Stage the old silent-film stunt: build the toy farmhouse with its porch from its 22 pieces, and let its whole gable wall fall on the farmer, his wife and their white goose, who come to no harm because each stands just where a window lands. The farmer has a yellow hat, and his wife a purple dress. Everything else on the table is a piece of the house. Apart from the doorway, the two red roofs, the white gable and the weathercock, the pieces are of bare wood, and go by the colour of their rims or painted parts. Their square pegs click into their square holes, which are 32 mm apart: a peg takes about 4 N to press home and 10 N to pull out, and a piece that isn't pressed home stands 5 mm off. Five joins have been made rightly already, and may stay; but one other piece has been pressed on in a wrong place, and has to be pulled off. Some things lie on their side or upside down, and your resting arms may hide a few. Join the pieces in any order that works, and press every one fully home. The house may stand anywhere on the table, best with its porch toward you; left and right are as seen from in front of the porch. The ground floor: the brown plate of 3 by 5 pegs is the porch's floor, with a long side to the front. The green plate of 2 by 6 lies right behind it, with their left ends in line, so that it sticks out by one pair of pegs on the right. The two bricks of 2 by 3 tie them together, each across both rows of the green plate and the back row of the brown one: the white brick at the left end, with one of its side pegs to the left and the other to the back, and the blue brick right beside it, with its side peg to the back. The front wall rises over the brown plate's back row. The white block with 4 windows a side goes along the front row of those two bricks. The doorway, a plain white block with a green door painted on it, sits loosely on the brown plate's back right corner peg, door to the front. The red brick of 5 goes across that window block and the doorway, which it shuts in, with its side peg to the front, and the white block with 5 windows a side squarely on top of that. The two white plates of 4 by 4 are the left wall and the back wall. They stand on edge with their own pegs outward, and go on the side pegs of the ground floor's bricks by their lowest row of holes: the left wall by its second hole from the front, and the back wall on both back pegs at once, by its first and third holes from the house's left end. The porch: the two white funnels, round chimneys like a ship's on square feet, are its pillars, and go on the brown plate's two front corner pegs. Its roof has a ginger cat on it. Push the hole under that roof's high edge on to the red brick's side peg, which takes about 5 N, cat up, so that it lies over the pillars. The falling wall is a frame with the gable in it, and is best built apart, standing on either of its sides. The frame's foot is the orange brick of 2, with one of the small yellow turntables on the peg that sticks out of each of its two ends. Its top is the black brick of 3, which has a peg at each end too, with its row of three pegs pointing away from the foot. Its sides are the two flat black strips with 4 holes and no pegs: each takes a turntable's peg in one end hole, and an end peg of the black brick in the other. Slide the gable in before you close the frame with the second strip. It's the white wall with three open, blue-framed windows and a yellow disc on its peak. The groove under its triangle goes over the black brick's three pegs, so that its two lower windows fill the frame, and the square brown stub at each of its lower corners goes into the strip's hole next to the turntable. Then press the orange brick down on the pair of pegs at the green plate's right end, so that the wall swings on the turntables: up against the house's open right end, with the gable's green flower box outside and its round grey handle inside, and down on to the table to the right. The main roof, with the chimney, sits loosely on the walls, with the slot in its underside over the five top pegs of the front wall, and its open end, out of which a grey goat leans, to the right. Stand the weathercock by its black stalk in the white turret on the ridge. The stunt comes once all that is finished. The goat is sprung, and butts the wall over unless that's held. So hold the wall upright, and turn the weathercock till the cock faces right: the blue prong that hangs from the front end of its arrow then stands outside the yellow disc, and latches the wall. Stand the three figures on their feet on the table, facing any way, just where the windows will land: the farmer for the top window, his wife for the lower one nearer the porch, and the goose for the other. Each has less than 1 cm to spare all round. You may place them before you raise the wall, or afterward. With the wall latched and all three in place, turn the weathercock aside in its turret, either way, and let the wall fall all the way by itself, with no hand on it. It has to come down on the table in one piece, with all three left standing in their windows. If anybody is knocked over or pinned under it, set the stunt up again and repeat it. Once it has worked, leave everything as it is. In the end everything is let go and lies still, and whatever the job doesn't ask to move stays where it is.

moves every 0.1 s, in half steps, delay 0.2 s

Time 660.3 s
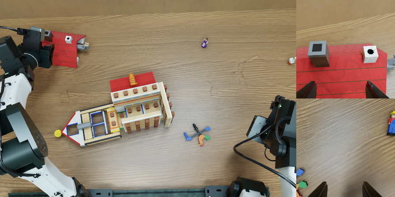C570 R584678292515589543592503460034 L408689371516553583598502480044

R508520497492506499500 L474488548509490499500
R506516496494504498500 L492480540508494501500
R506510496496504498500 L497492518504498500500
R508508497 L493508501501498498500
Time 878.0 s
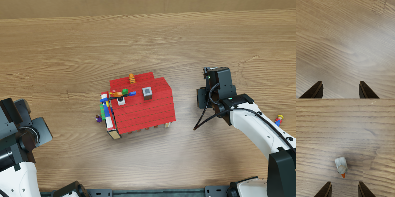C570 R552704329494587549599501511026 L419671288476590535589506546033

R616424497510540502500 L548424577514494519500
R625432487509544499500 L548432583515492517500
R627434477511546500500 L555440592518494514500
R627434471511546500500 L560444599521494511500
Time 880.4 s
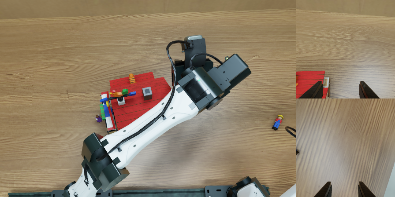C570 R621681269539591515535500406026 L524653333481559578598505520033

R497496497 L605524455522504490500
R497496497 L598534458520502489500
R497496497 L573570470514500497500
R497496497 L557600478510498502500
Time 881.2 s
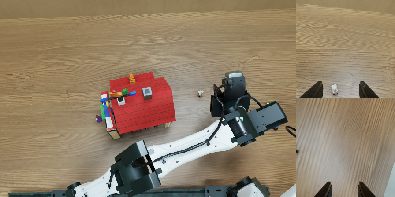C570 R621681269539591515535500406026 L553672322492550586599494513033

R499496497 L481636503495500511500
R499496497 L480624502495500511500
R499496497 L481600505497500512500
L479580509498500510500
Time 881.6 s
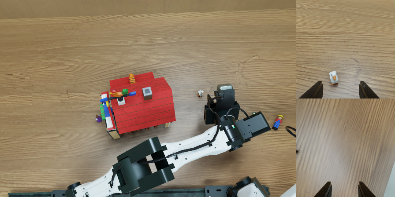C570 R621681269539591515535500406026 L553693322492550586599495512033

L483556510498500510500
L487538510498502510500
L491528507498502510500
L493526501496502509500
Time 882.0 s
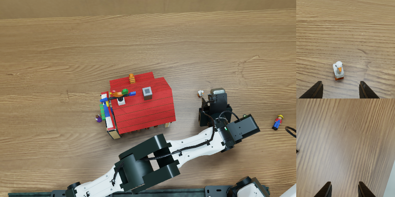C570 R620681269539591515535500406026 L551702324491550586599495513033

L494524500496500509500
L494524500497500507500
L494522500497500507500
L496520500498500506500
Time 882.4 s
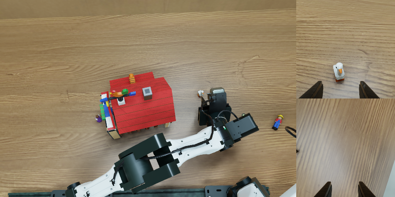C570 R620681269539591515535500406026 L551703324491550586599496512033

L496520500500500506500
L496520500500500506500
L496520500499500508500
L496520500499500508500
L496520500500500506500
L496520500500500506500
L496520500500500506500
L494520500499500508500
L496520500499500508500
L496520500500500506500
L496520500500500506500
L494520500499500508500
L494520500499500508500
L496520500499500508500
L496520500500500506500
L494520500499500508500
L494520500499500508500
L496520500500500506500
L496520500500500506500
L494520500499500508500
L494520500499500508500
L496520500499500508500
L496520500499500508500
L496520500500500506500
L496520500500500506500
L496518500499500508500
L496518500499500508500
L496518500500500506500
L496518500500500506500
L496518500500500506500
L496518500499500508500
L496518500499500508500
L496518500500500506500
L496518500500500506500
L496518500499500508500
L496520500499500508500
L496518500500500506500
L496518500500500506500
L496518500499500508500
L496518500499500508500
L496518500500500506500
L496518500500500506500
L496518500499500508500
L496518500499500508500
L496518500500500506500
L496518500500500506500
L496518500499500508500
L496518500499500508500
L506502496503498503500
L515484491507494499500
L518484492507492499500
L517486496509490495500
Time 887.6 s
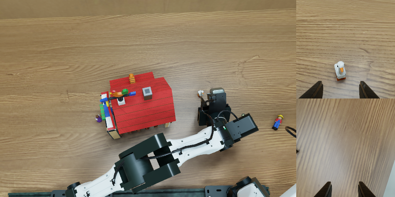C570 R620681269539591515535500406026 L550703324490551586599498513033

L502516505502494501500
L489544517498498506500
L485550531497500507500
L482554538496500509500
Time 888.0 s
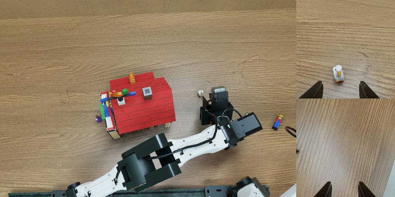C570 R620681269539591515535500406026 L552701324488550586599496516033

L489542543496500509500
L497530538500502506500
L509516530501504503500
L510510522
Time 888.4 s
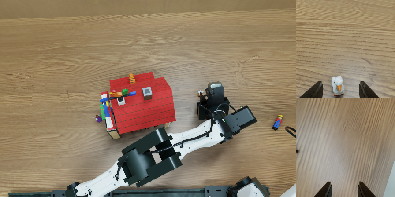C570 R620681269539591515535500406026 L550706331488550586598495517033

L508512518
L502518512
L499522508498502506500
L495526502497500507500
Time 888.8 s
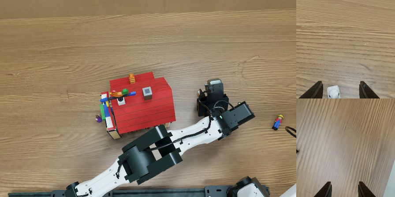C570 R620681269539591515535500406026 L550706334489549586599494516033

L490530498495500511500
L488534497495500511500
L489534495495500511500
L489532495496500509500
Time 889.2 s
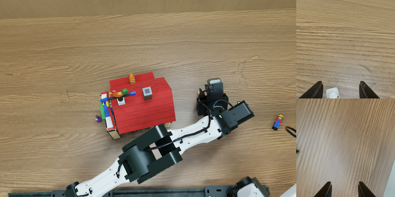C570 R620681269539591515535500406026 L550707334489549586599495515033

L488530497496500509500
L488530497496500509500
L490528498496500509500
L490528498496500509500
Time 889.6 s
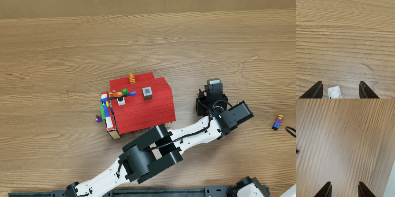C570 R620681269539591515535500406026 L550708334489550586599496515033

L492528499496500509500
L492526499496500509500
L492526499497500507500
L492524499497500507500
L492524499497500507500
L492524499497500507500
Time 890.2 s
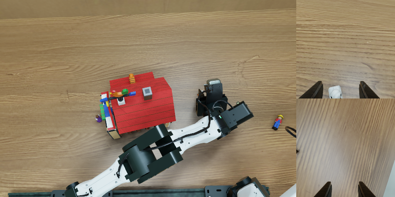C570 R620681269539591515535500406026 L550708334488550586599496515033

L492524499497500507500
L492524499497500507500
L492522499497500507500
L494518498498500506500
L496510498
L496504498
L496504498
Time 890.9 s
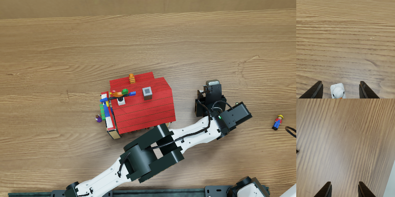C570 R620681269539591515535500406026 L549710334487550585599498516033

L496504498
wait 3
L498502499499500502467
L500500500499500502467
L500500500500500500490
L500500500500500500492
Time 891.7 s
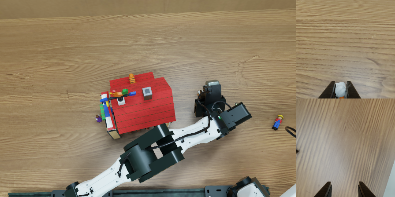C570 R620681269539591515535500406026 L549711334487551585599499515009

L500500500500500500492
L500500500500500500492
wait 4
L509458504502500494492
L516414509507500488492
L511392515505502487492
L508370523504504486492
L492340534501506487492
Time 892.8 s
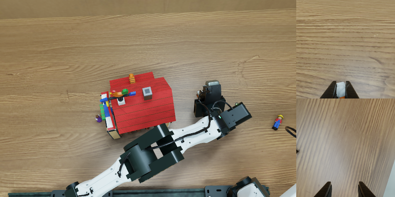C570 R620681269539591515535500406026 L548711333486551585599502515008

L484316543498508488492
L470306546495514491492
L462308545492518492492
L451316534491520496492
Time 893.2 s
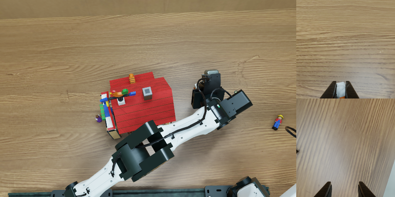C570 R620681269539591515535500406026 L543697338485556582599507514008

L448322526491524496492
L444326515491526496492
L439328507493528495492
L434328498496528494492
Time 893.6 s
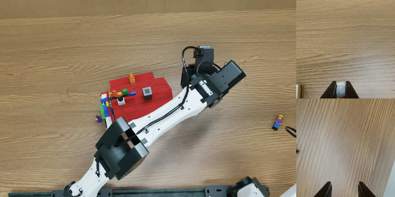C570 R620681269539591515535500406026 L533680344486563577599512508008

L429332488496528494492
L425336477496530494492
L424340470499530493492
L423346461501532492492
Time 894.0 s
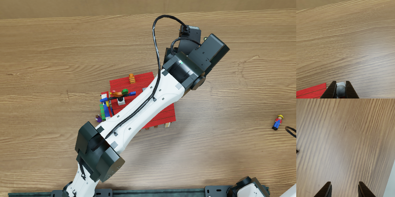C570 R620681269539591515535500406026 L518660345491571570598518494008

L422352452503532493492
L418390446495534496492
L417426446487536499492
L415464449482538497492
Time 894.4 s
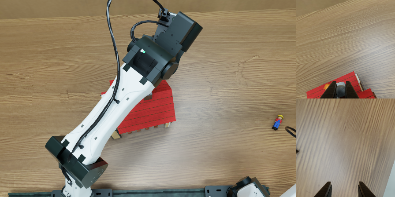C570 R620681269539591515535500406026 L505645341496575566597519483008

L416490452480542496492
L417514450478546491492
L422526448478550486492
L433532437481554477492
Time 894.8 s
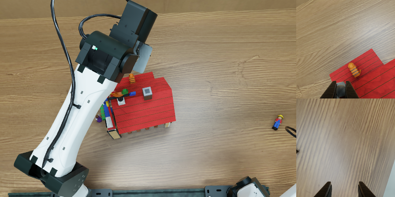C570 R620681269539591515535500406026 L484642335503584554593518467008

L441532428485556470492
L451528415493556460492
L460522409503556451492
L470520401512548444492
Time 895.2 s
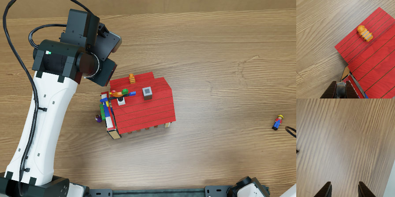C570 R620681269539591515535500406026 L468653327515592537587505452008

L478520398517540440492
L484520402524522438492
L487522408529508441492
L491526418537490444492
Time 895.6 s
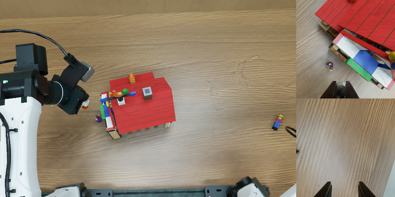C570 R620681269539591515535500406026 L453665308544586525577478441008

L493530430541478450492
L503538451547480461492
L506544474552484474492
L523554503555500493492
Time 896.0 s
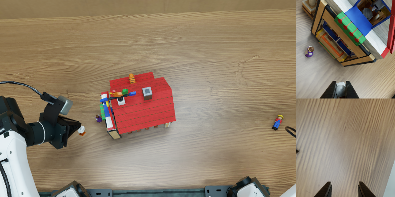C570 R620681269539591515535500406026 L448677292561569538576460450008

L534560523554512505492
L544564536551522517492
L550570536545526523492
L550568525530522512492
